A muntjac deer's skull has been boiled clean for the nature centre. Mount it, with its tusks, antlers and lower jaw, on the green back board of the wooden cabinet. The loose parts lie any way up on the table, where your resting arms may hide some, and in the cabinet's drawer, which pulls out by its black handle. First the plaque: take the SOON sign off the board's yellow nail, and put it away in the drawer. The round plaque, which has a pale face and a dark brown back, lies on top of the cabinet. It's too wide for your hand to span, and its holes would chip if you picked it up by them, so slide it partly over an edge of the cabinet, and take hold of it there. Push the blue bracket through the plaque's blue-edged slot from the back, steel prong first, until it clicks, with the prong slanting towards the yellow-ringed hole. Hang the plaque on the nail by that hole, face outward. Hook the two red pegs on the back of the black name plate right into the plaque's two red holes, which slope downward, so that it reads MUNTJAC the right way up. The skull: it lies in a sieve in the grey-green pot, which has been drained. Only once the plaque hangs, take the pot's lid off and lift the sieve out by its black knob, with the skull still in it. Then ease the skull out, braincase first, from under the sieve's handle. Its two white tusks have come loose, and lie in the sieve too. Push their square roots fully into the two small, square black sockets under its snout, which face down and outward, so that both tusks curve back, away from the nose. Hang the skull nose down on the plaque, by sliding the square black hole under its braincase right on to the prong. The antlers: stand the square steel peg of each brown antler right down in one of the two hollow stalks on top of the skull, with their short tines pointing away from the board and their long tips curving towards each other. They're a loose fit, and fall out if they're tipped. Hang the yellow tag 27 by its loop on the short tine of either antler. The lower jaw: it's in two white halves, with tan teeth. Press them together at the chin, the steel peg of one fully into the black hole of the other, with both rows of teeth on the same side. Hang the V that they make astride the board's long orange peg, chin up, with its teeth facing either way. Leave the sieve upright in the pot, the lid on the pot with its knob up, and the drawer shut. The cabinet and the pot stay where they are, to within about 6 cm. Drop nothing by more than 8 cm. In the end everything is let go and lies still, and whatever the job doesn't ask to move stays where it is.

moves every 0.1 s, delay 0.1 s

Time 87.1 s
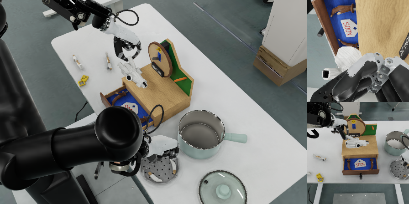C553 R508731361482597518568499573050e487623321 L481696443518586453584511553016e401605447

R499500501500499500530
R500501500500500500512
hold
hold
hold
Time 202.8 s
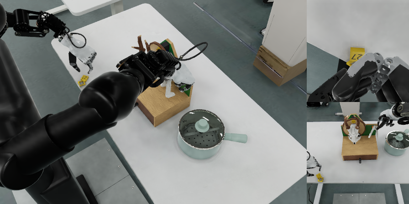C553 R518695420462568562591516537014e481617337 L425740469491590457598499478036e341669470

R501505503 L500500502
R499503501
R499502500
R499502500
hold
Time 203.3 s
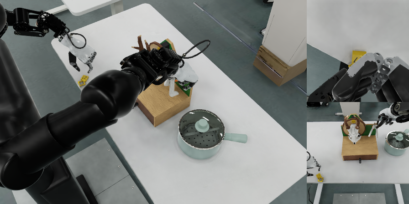C553 R520696421463570561591516538014e481619340 L425741470490591460597500478036e341667471

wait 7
R506501504 L499511498
R513502509500501499491 L499522495
R514503511 L498523493
R512504511 L499518494499500499500e506500502
R512504511 L499510498499500499460e506494505
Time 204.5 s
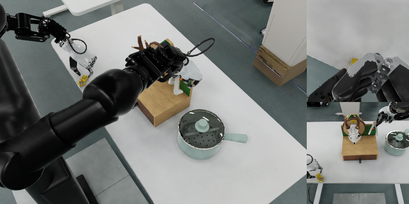C553 R525697424464570562592515536014e481623344 L425748468491591459597500477036e342670471

R512505510 L498503502500500501460
R508509507 L501499502500500500481
R503512504 L501500501500500500481
R500514502 L500500501500500500481
R500514501 Le503493504
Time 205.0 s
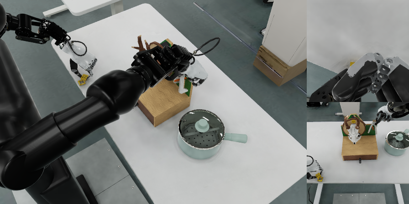C553 R530700428464570562592515536014e481629348 L424749468491591459597500477025e344669472

R500512500 Le503493504
R500509500 L500500502
R500505501
hold
hold
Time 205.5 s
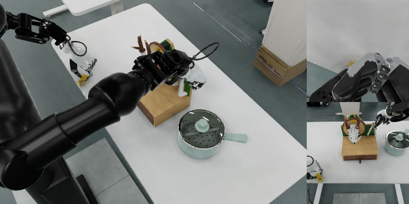C553 R530705428464570561592516536014e481632349 L424749467490591459597500477025e344667473

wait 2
R500500500501501499525
R500500500501501499525
R500499498500500500513
R502498499
R502498499
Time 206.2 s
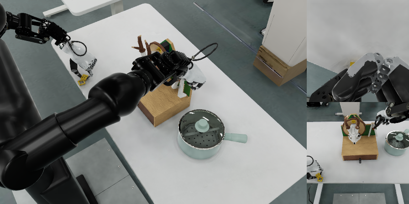C553 R529705428464570562592515536027e481632349 L424749468491591459597500477025e344667473

hold
hold
R503496493 L501485500
R506493488 L502471500500499499490
R509490482 L511462497497494493490
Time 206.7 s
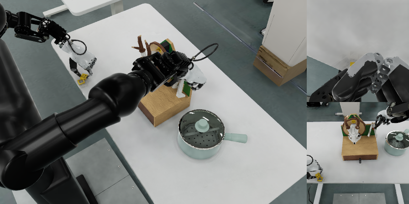C553 R530705427464570562592515537027e482631347 L424746467491591458597499478025e343665473

R510489479500501501500 L518460493493490489490
R505493473503503504500 L527457488489485484490
R498497468505505506500 L535453485486480480490
R492501462507507508500 L535455483485480480490e491498496
R489503459508508509500 L534457483486481480490e496505497
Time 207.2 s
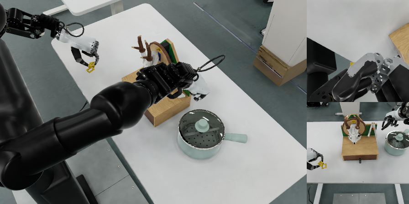C553 R530703414462565566592519534027e485625335 L440722463530579446595470508025e337661472

R488505459508508510500 L533458483486481480490
R489504461508508509500 L535457481485481480490
R489505462508508509500 L537456480485480479490
R489506462507508509500 L539453479485480478490
R495503477504505506500 L538456480485482479490
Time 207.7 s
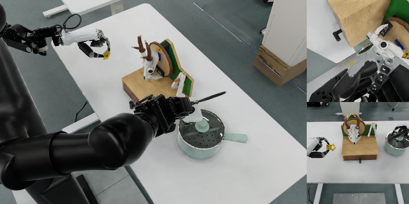C553 R523706395462548579592530526027e487623315 L458699456575545451566445551025e340673467

R500500492502502502500e500505487 L538459481486484479490e539564461
Re501504494 L531472486489489485490e535553459
R501503496 L524485494492492491490
R500501498 L519498501496495496490
L516504503e513514482
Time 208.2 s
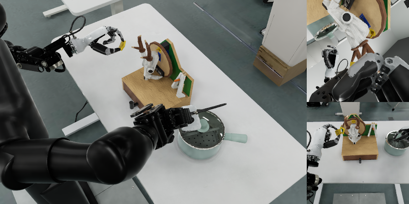C553 R522706391462545581591533524027e487624309 L474685451593515465537443573025e355697453

L509504503e505509486
L502502501
hold
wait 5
L502502501502500499490
L504503502503499498490
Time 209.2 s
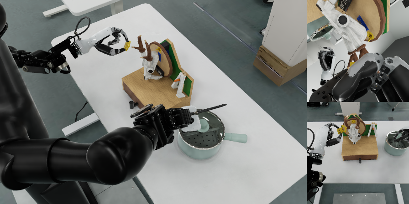C553 R522707391463545581591533524027e487624309 L477686451593514466536443574025e359700448

L504503502e502509483
L504502501501499499490e503510481
L504505504
L504504502
L504502502
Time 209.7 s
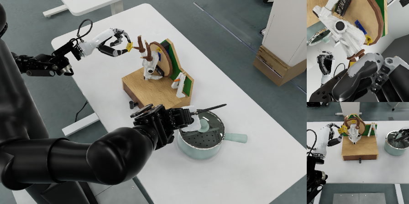C553 R522707391463545581591533524028e487624309 L479688452594514468534440573025e360703443

L506502502e505503494
L505501502e504503494
L504502502
L505503503
L504501502
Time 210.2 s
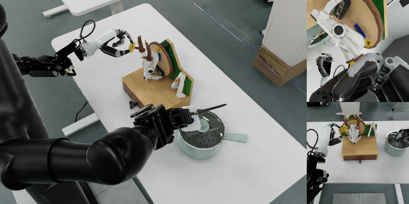C553 R522707391463545581591533524028e487624309 L481690453594514468534440573025e362704442

L505501502
L506502502
L504501502
L502499501
hold
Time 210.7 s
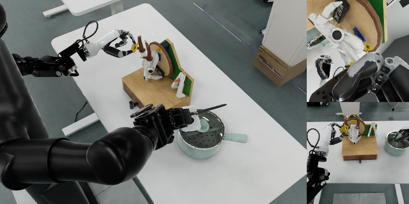C553 R522707391463545581591533524028e487624309 L484691454594514468534440573025e364704442

hold
hold
L500499500500500499525
L500499500500500499525
L500500500500500500513
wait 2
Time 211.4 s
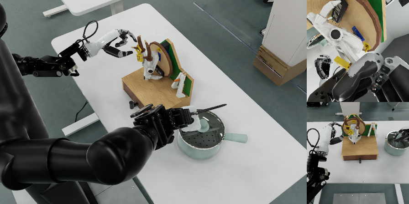C553 R522707391463545581591533524028e487624309 L484691454594513468533440572037e364704442

hold
hold
R502497508498490491507 L496502503
R503493516497480481507 L492504506
R501490523498476479505 L490505507
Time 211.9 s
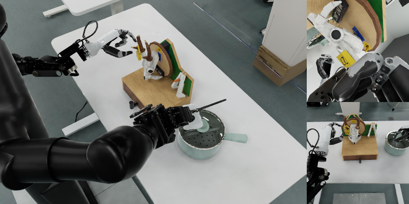C553 R523706392460551576592524532030e487623310 L483691455594513468533440573037e363704442

R501491523497476479500 L489505507
R502492522497476479500 L486506509
R501492523497476479500 L483507511
R501492522497477479500 L477508514e477499494
R500491522497476479500 L471509516e472499491
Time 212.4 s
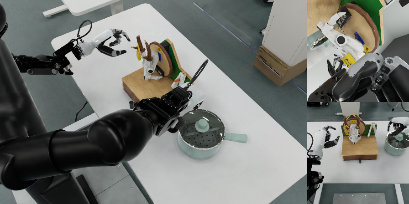C553 R524701403456572553572493569031e487622319 L476694459594513467533440572037e355702443

R501492522497476478500 L466511519
R501492522497476478500 L464511520
R500492522497476479500 L464510519
R501492522497476479500 L466510518e474493491
R501493522497476479500 L481506511e487500487
